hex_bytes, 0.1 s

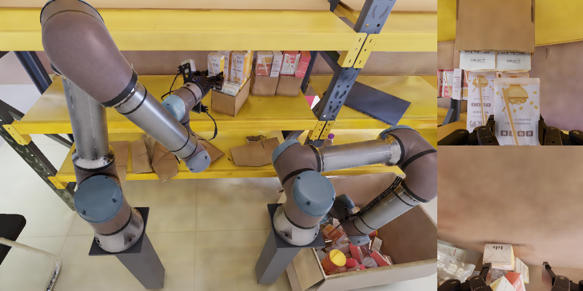R 681 1195 659, 60 61 52, 60 -77 21, 65. L -6 454 821, 43 7 90, -90 0 43, 51. Camera 660, 1 73 69, 100 -2 0

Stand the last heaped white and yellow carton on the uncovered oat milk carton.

7F67E18317F47F18043F18047FF7FF800800800A88
